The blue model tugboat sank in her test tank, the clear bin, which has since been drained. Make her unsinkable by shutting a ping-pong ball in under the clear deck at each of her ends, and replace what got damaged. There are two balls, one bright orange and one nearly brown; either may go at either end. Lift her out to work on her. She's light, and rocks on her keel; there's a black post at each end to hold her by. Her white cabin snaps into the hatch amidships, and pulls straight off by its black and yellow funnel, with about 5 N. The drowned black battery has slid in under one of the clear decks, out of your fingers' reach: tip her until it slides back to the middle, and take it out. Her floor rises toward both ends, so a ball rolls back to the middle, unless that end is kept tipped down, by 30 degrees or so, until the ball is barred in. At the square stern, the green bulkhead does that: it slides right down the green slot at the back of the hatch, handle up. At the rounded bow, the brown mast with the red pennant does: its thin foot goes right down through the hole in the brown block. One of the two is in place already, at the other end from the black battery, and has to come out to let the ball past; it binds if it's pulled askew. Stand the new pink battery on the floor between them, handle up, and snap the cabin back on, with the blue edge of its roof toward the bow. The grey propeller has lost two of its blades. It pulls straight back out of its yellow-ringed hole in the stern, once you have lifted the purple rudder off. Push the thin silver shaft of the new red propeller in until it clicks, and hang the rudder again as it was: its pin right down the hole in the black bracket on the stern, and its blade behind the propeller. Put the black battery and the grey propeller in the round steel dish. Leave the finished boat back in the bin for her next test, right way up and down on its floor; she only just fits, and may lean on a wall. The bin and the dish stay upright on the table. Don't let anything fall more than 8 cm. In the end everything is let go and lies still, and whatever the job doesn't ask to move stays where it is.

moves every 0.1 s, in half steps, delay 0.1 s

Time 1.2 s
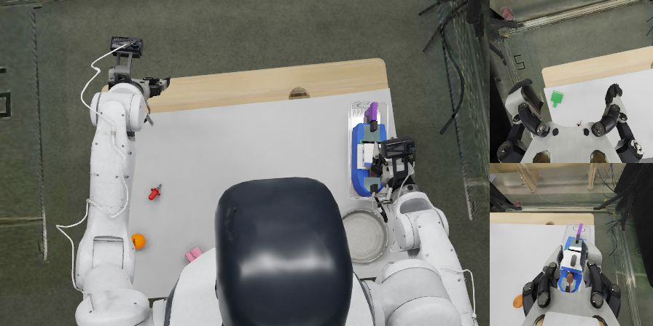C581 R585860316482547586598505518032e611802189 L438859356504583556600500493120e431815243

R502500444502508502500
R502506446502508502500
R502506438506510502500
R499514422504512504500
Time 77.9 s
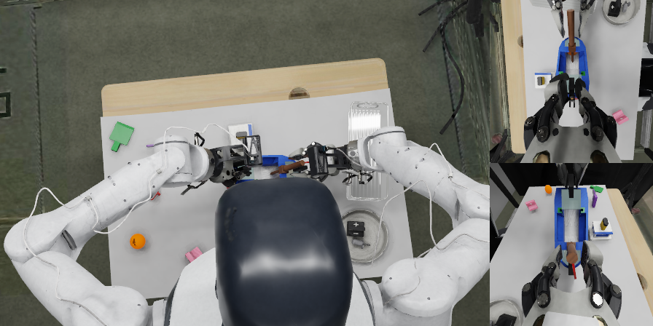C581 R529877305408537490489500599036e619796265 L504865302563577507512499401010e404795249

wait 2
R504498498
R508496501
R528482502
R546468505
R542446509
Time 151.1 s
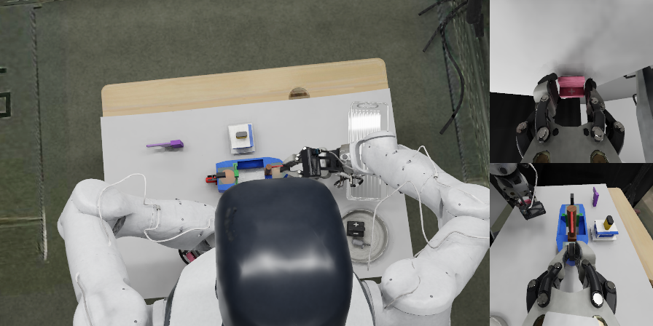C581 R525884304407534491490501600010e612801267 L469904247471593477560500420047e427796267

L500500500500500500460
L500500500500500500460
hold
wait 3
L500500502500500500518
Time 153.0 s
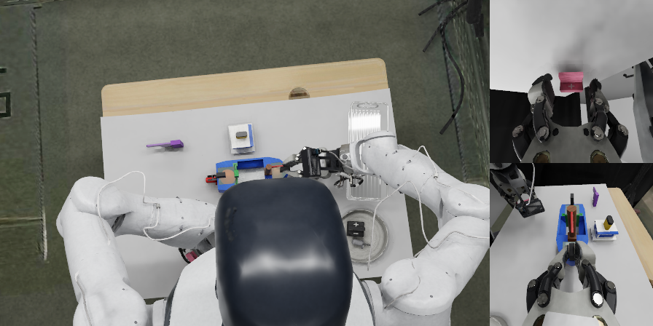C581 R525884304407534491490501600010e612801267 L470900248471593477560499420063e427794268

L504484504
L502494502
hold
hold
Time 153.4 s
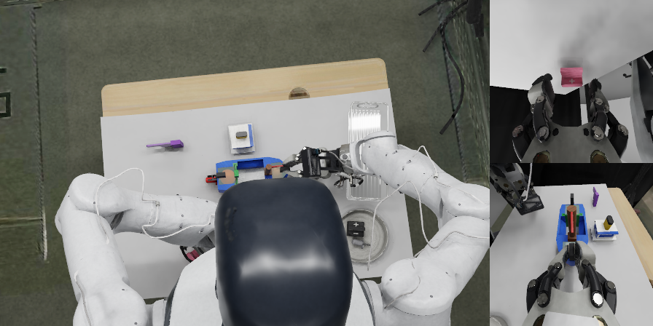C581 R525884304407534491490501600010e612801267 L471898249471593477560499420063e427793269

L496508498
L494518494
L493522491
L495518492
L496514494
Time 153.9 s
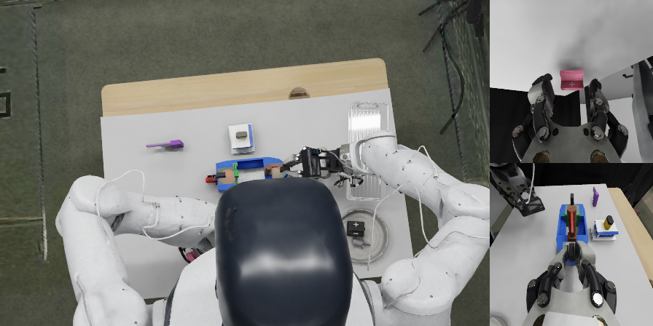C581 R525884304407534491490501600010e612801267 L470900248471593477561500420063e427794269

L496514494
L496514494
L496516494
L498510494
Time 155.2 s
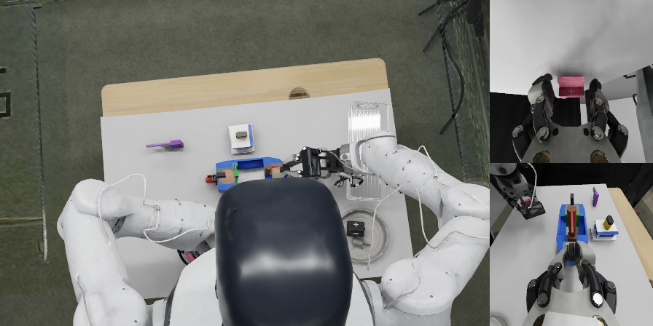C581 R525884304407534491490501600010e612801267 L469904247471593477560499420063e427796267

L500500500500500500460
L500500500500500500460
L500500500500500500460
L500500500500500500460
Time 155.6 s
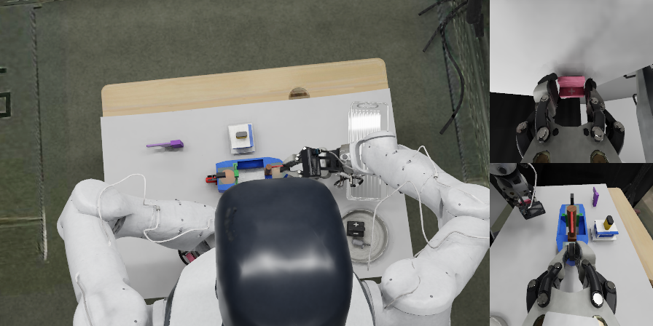C581 R525884304407534491490501600010e612801267 L469904247471593477560499420047e427796267

L500500500500500500460
hold
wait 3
L500500500500500500518
L500500500500500500518
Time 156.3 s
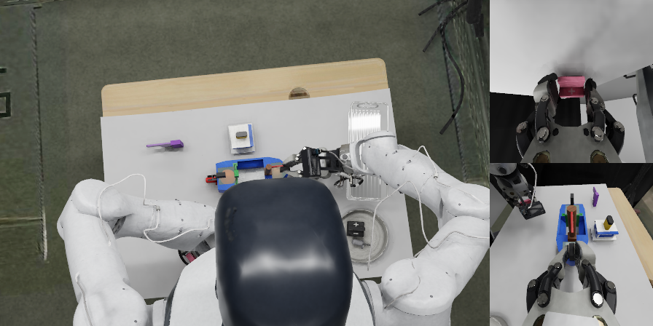C581 R525884304407534491490501600010e612801267 L469904247471593477560499420048e427796267

L500500500500500500515
hold
hold
hold
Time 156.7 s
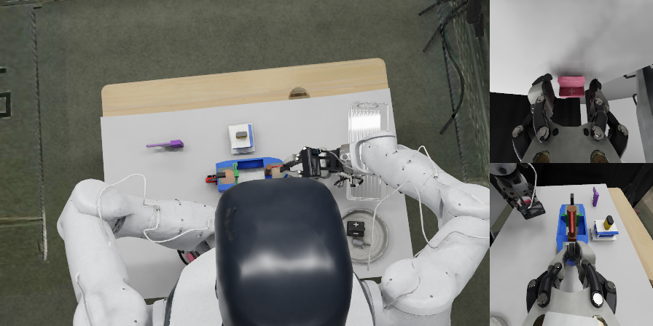C581 R525884304407534491490501600010e612801267 L469904247471593477560499420063e427795267

hold
L500498500
L500496500
L506484504
L507470509
L509468511
L509470511
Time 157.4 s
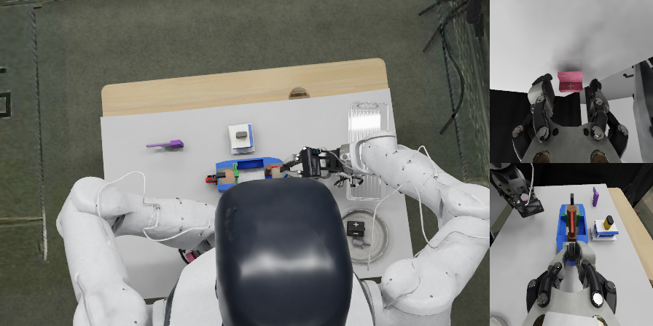C581 R525884304407534491490501600010e612801267 L470900247471593477560499420063e427794268

L504482506
L502492504
hold
hold
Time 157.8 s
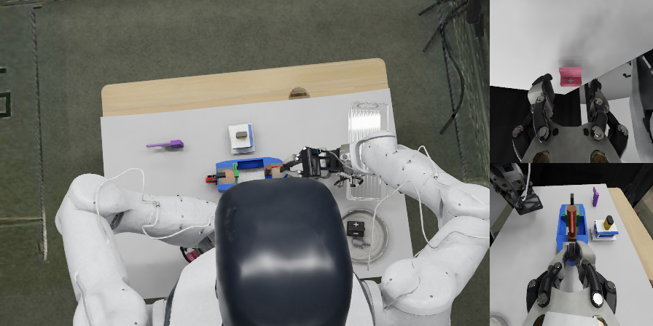C581 R525884304407534491490501600010e612801267 L471897248471593477560499420063e427793269

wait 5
L496510498
L492520495
L492522493
L494518494
L496516494
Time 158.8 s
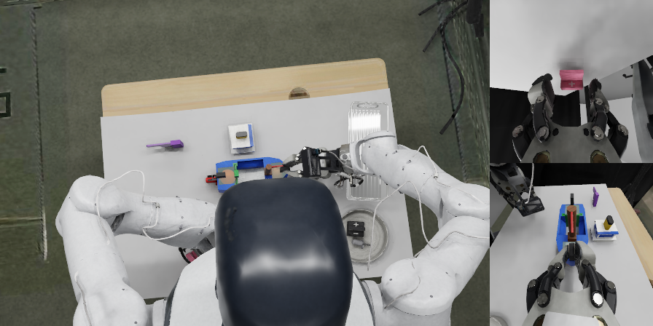C581 R525884304407534491490501600010e612801267 L470900248470593477561500420063e427794269

L496516494
L496516494
L496514494
L498510496
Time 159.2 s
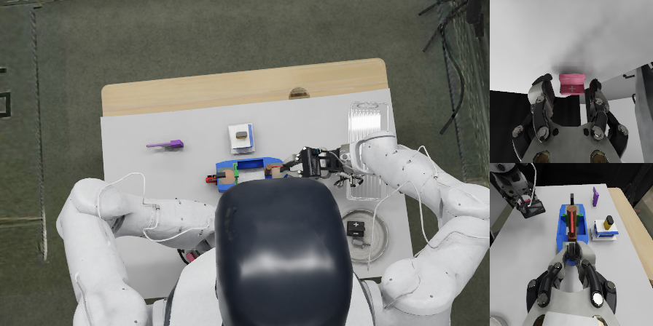C581 R525884304407534491490501600010e612801267 L469903247470593477561500421063e427795268

L500506496
L502502498
L502502498
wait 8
L500500500500498500460
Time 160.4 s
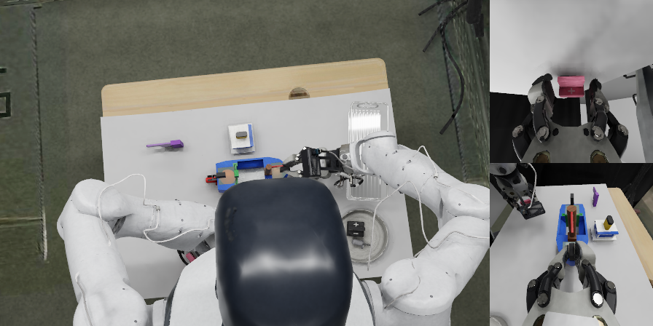C581 R525884304407534491490501600010e612801267 L469904247471593477560499420063e427796267

L500500500500498500460
L500500500500498500460
L500500500500500500460
L500500500500500500460
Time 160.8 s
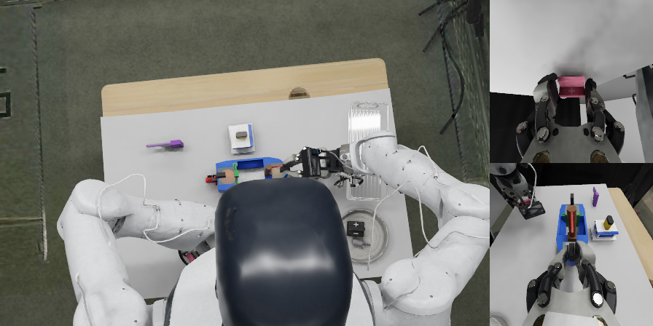C581 R525884304407534491490501600010e612801267 L469904247471593477561499420047e427796267

L500500500500500500460
hold
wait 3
L500500500500500500517
L500500500500500500517
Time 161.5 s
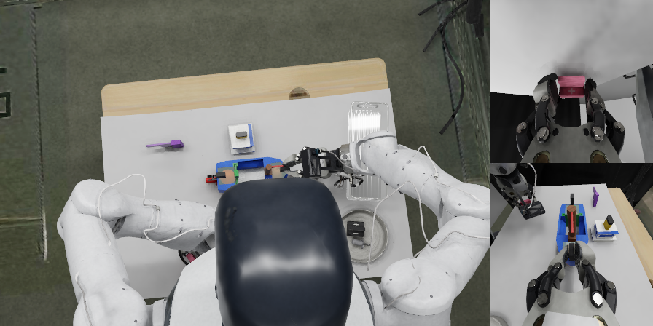C581 R525884304407534491490501600010e612801267 L469904247471593477561499420048e427796267

L500500500500500500515
hold
hold
hold
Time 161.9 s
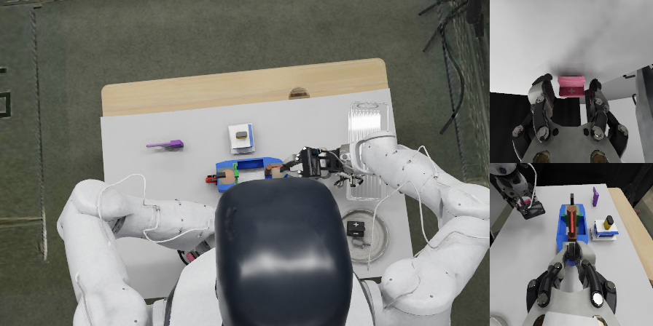C581 R525884304407534491490501600010e612801267 L469904247471593477561499420063e427795267

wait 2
L500498500
L506484504
L509470509
L511466513
L509470511
L504484506
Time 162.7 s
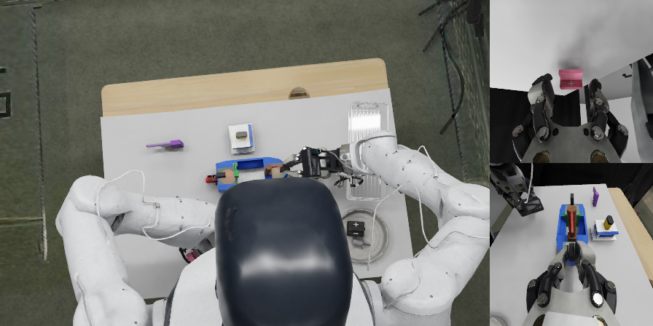C581 R525884304407534491490501600010e612801267 L471899248471593477560499420063e427794269

L502494504
hold
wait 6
L496510498
L494518496
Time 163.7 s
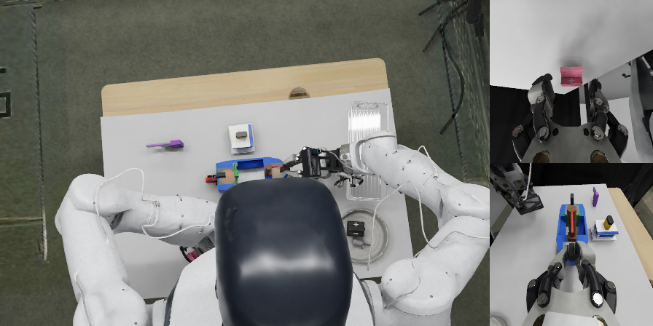C581 R525884304407534491490501600010e612801267 L471898248471593477561499421063e427793269

L493522491
L495518492
L496516494
L496514494
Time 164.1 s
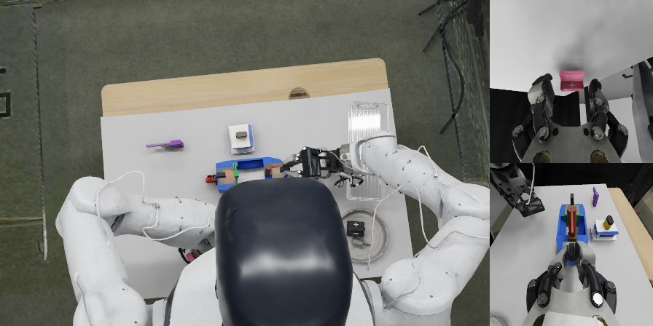C581 R525884304407534491490501600010e612801267 L470901248471593477561500421063e427794268

L496514494
L496516494
L498512496
L500506496e508498505
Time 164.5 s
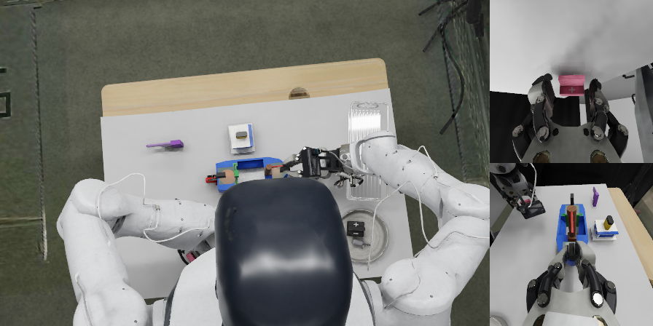C581 R525884304407534491490501600010e612801267 L469903247471593477561500421063e427795267

Le506496506
hold
hold
hold
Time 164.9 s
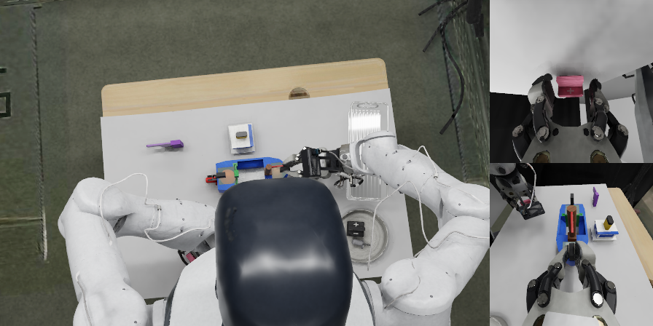C581 R525884304407534491490501600010e612801267 L469904246471593477561499421063e428795268

L500500502502502500460
L500500502502500500460
L500500500500500500460
L500500498498500500460
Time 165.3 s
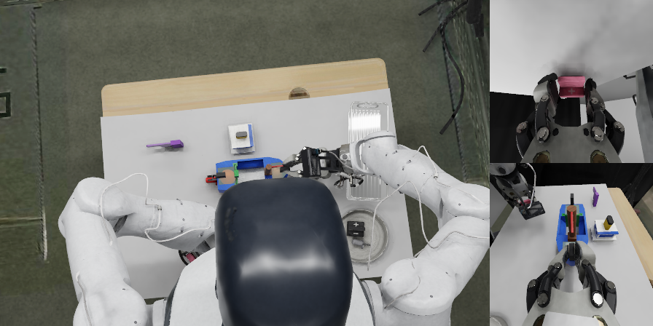C581 R525884304407534491490501600010e612801267 L469904247470593478561500420047e428795268

L500500498498500500460
L500500498500500500460
hold
hold
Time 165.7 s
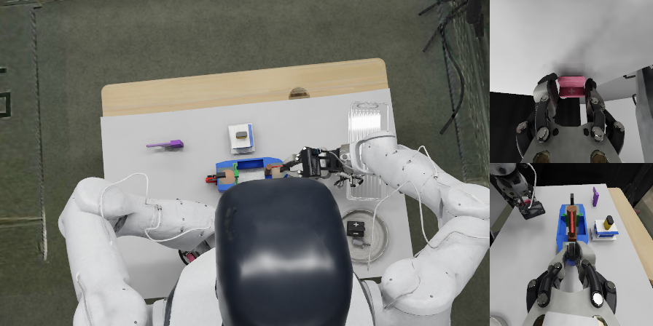C581 R525884304407534491490501600010e612801267 L469904247470593477561500421047e428795268

hold
hold
L500500498500500500518
L500500498500500500518
L500500498498500500515
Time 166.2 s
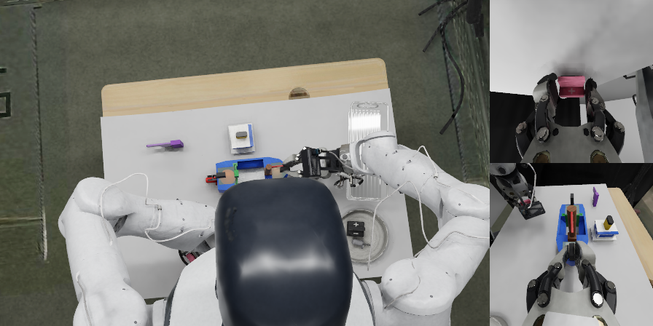C581 R525884304407534491490501600010e612801267 L469904247470593478561500421048e428795268

hold
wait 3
L500498500
L502498500
L506484504
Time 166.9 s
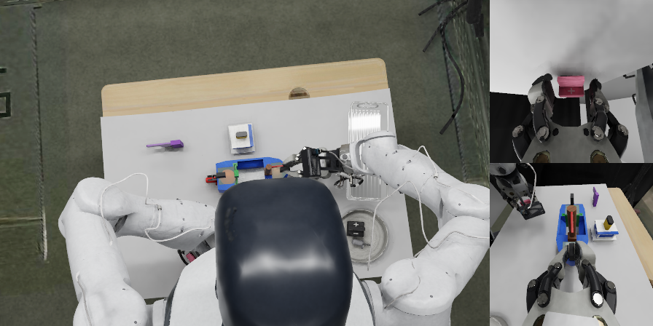C581 R525884304407534491490501600010e612801267 L469904247470593477561500421063e428795268

L509470509
L511468513
L509472511
L504484506
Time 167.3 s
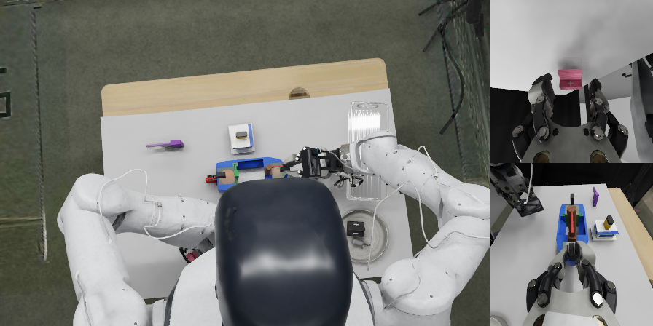C581 R525884304407534491490501600010e612801267 L471899247470593477560499420063e428793270

L502494504
hold
hold
L496510500
L492518497
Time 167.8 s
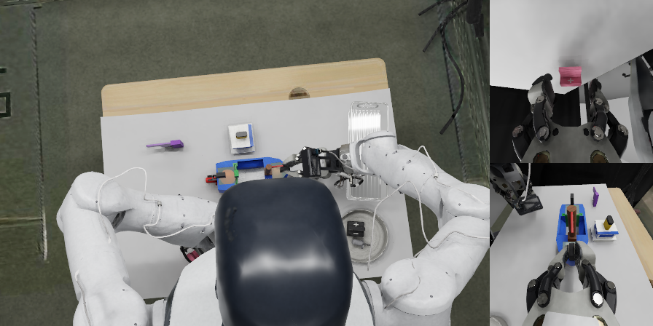C581 R525884304407534491490501600010e612801267 L471898248470593477561499420063e428792270

L492520495
L494518494
L494516496
L496514496
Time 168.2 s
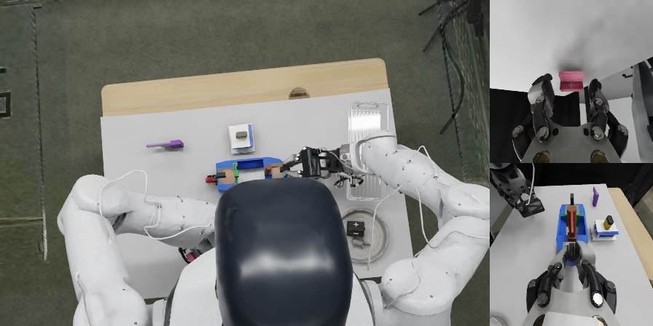C581 R525884304407534491490501600010e612801267 L470901247470593477561500421063e428794269

L496514498
L496514496
L496510496
L500504498
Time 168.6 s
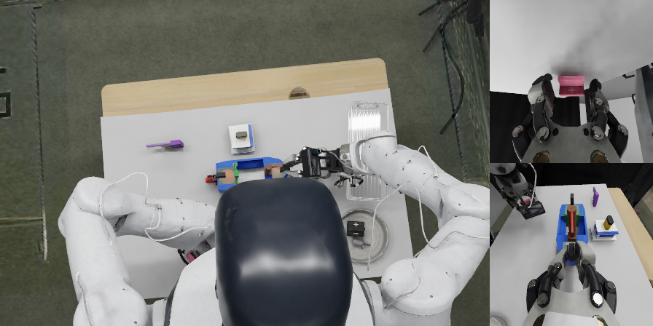C581 R525884304407534491490501600010e612801267 L469903247470593477561500421063e428795268

hold
hold
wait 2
L500502500502500498460
L500502500502500498460
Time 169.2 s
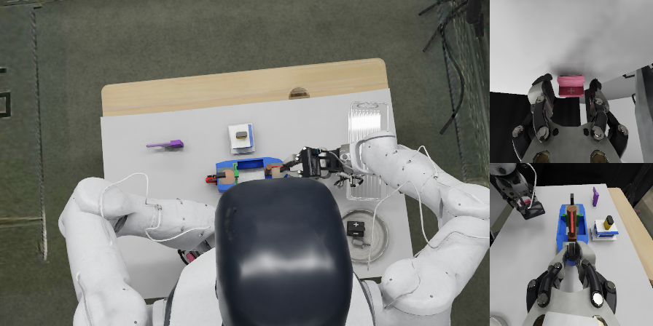C581 R525884304407534491490501600010e612801267 L469904247471593477561500421057e428795268

L498500498500498500460
L498500498500498502460
L498500498500500502460
L498500500500500500460
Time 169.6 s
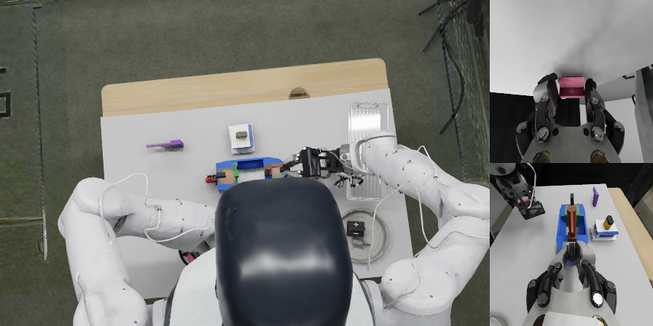C581 R525884304407534491490501600010e612801267 L469904247471593477561500421047e428795268

hold
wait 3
L498500500500500500518
L500500500500500500518
L500500500500500500515
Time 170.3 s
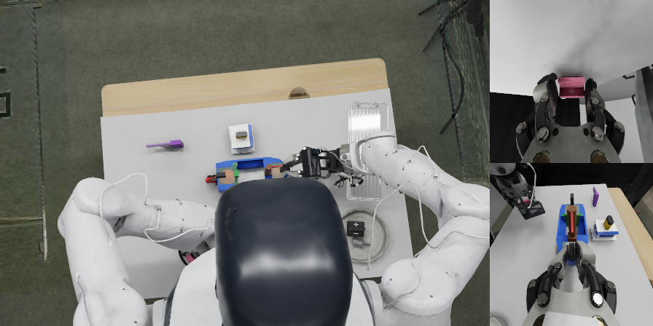C581 R525884304407534491490501600010e612801267 L469904247471593477561500421054e428795268

hold
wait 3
L500498500
hold
L504484504
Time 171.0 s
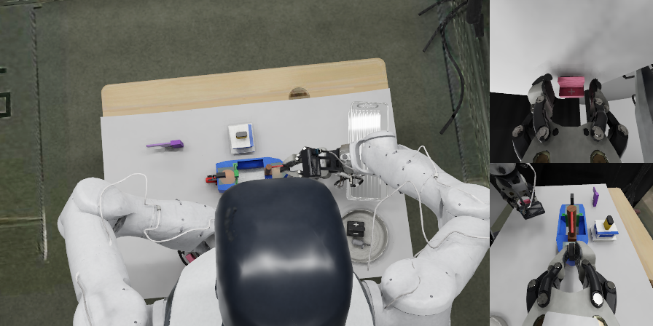C581 R525884304407534491490501600010e612801267 L469904246471593477561500421063e428795268

L507470509
L511468511
L509472511
L506482506
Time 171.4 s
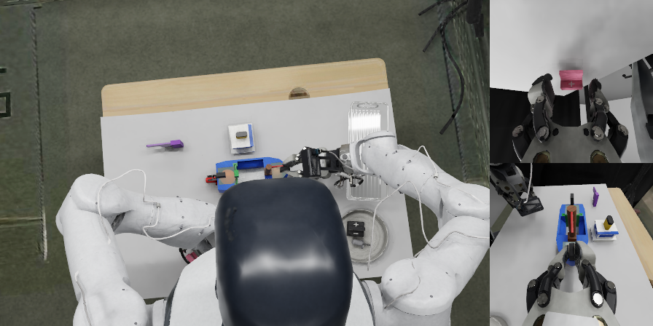C581 R525884304407534491490501600010e612801267 L471899248471593477561499420063e427793269

L502492504
hold
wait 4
L496512496
L492520493
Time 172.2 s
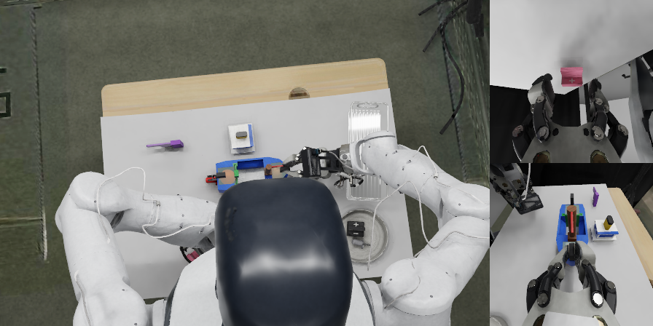C581 R525884304407534491490501600010e612801267 L471898248471593477561500421063e427792270

L493522489
L495518492
L494516494
L494514494
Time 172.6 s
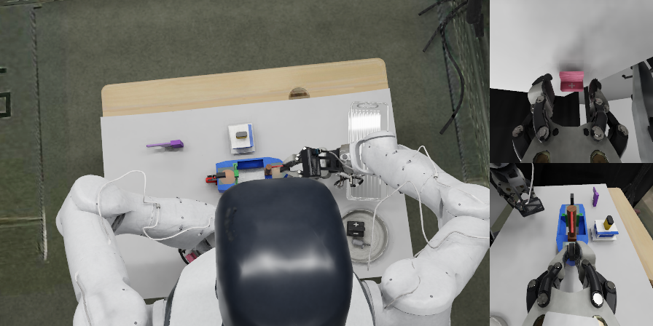C581 R525884304407534491490501600010e612801267 L470901247471593477561500421063e427794269

L496514494
L494514494
L496512494
L498506496
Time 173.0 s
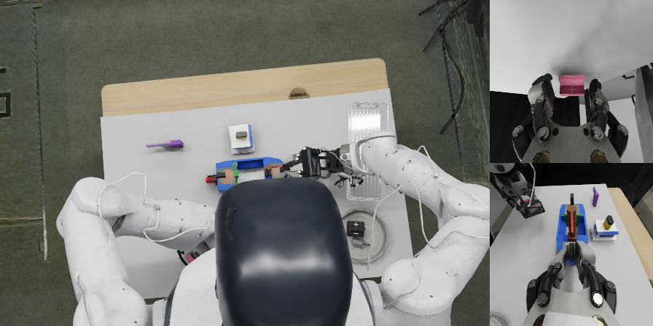C581 R525884304407534491490501600010e612801267 L469903246471593477561500421063e427795268

hold
hold
hold
L500502498500500500460
L500502498500500500460
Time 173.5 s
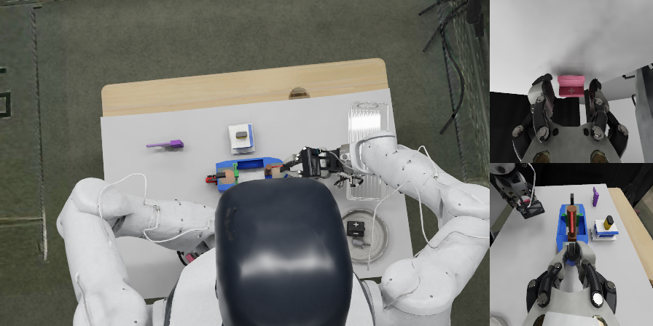C581 R525884304407534491490501600010e612801267 L469904246471593477561500421057e427795268

L500502498500500500460
L500502500500500500460
L500502500500500500460
L500502500500500500460
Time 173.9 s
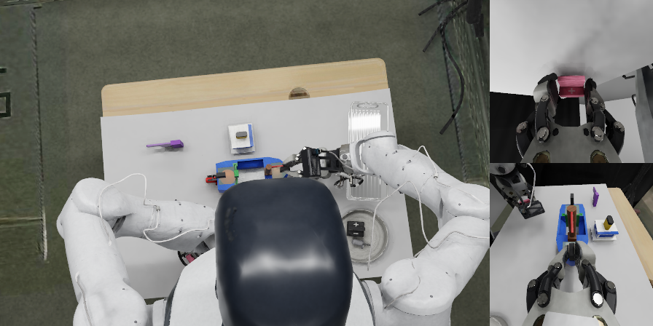C581 R525884304407534491490501600010e612801267 L469904246471593477561500421047e427795268

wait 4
L500490500
L500480500502500498490
L501472508509498491490
L503472514515496485490
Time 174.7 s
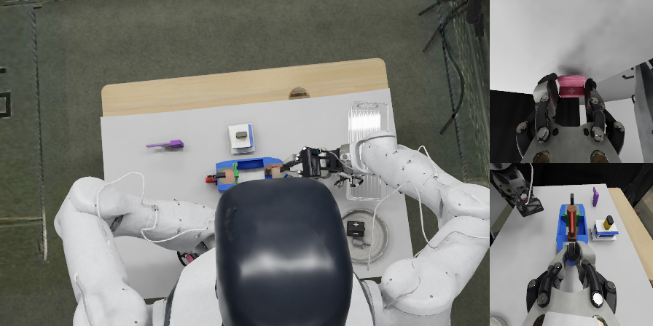C581 R525884304407534491490501600010e612801267 L469901246473594479561500421047e425794268

L503484518521494479490
L505494520524494476490
L501498516524494476490
L501498514524494476490
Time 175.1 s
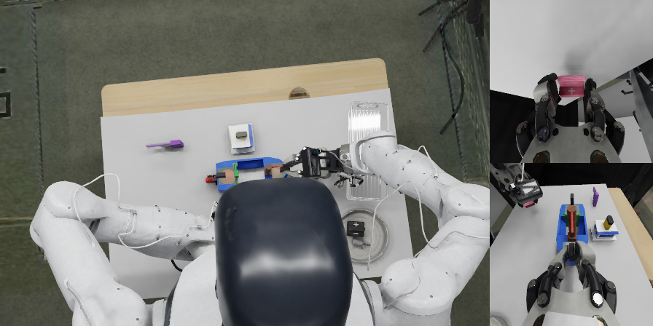C581 R525884304407534491490501600010e612801267 L470899251488599494564503424047e415790264

L501498512524492476490e440500444
L501500514524492476490e442502438
L501500510524492474490
L501500514524494474490
